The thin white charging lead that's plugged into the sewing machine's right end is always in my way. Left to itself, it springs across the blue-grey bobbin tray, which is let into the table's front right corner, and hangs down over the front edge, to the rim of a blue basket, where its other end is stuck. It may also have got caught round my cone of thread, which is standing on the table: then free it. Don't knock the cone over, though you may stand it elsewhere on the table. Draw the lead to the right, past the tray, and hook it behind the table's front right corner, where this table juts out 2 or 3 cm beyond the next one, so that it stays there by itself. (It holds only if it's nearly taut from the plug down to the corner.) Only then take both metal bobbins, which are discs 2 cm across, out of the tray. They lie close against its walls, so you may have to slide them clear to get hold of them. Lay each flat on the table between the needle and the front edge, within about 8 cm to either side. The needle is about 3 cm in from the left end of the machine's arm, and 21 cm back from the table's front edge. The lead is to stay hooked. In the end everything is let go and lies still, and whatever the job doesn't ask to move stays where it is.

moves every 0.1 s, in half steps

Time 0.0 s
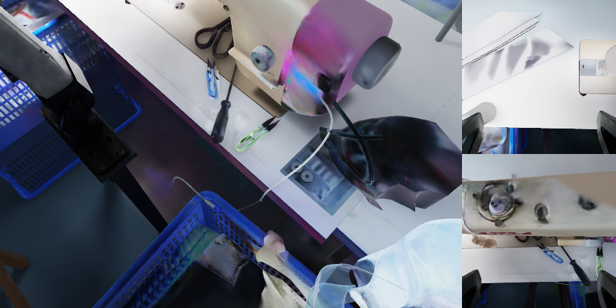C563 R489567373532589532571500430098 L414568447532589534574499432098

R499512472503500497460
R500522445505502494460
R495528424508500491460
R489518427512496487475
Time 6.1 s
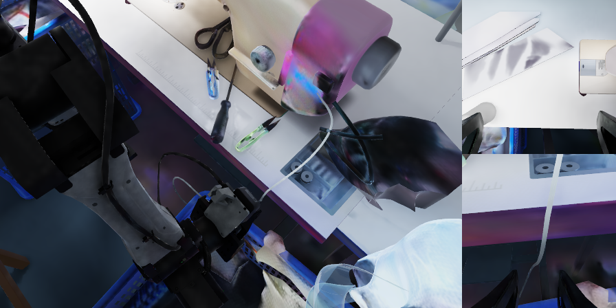C563 R510652301567544560566502425035 L414568447532589534574499432098

R523518513497502494500
R520512514
R517510514
R516510512
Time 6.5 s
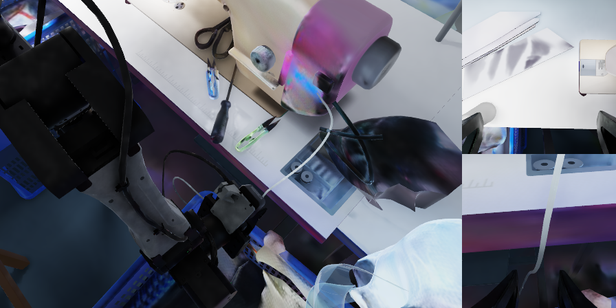C563 R513654302568543560566500425035 L414568447532589534574499432098

R516510515503502497500
R515512517
R510508512
R507504507
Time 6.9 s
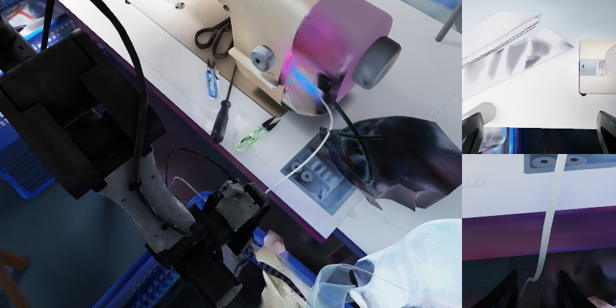C563 R514655304568543560566501425035 L414568447532589534574499432098

R506500505
R503502506499500499495
R502502507499500499495
R502502507499500499492
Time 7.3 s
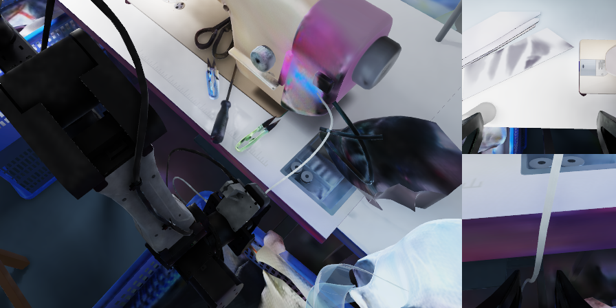C563 R515655304568542560566500425029 L414568447532589534574499432098

R502502507500500500492
R503500503500500500492
R501498499499500499492
R500500500500500500492
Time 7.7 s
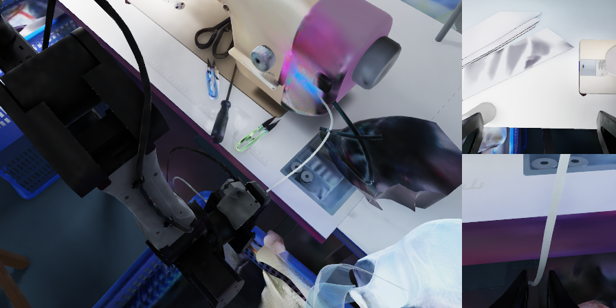C563 R515655304568542560566500425017 L414568447532589534574499432098

R500500500500500500492
R500500500500500500493
R499500501500500500495
R499500501500500500495
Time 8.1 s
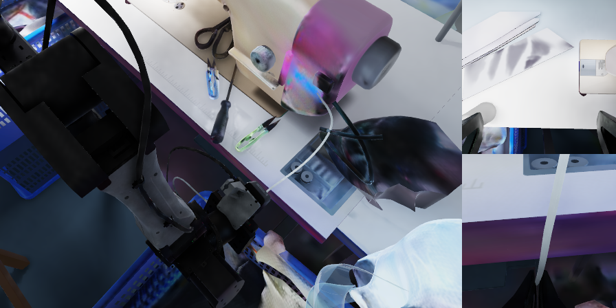C563 R515656305568542560566500425005 L414568447532589534574499432098

R500500500500500500495
R501498499
hold
hold
hold
R501498499500500500506
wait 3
R495478470499506501500
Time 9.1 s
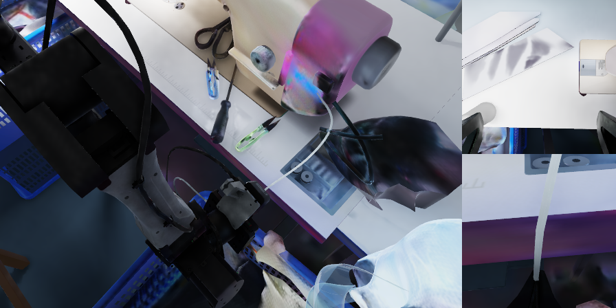C563 R515656305568542560566501425002 L414568447532589534574499432098

R488458442497512503500
R505428428494520503500
R525402421492528503500
R546396431490532507500
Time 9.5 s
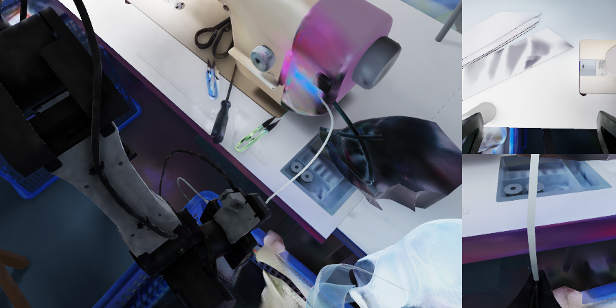C563 R516645295574543552557500418002 L414568447532589534574499432098

R560400433493536513500
R573430431493532513500
R579454428495528511500
R570474434495524509500
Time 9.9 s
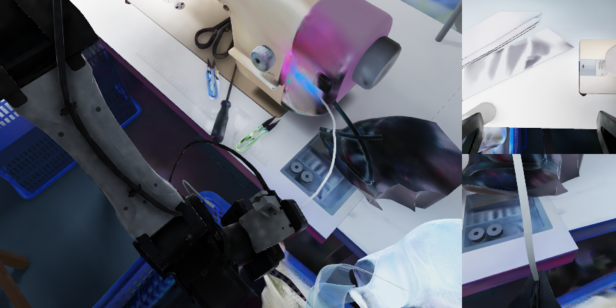C563 R527633287578546542547501412002 L414568447532589534574499432098

R569492439496522507500
R573510443497522509500
R566516450496520507500
R568520463493516504500
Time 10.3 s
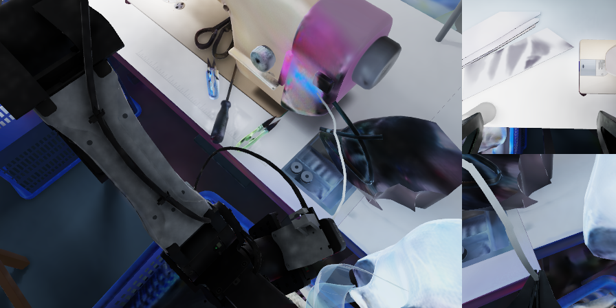C563 R536633281579549538541504409002 L414568447532589534574499432098

R571522474493514502500
R559536476493510499500
R539546479491508497500
R522550477491506495500
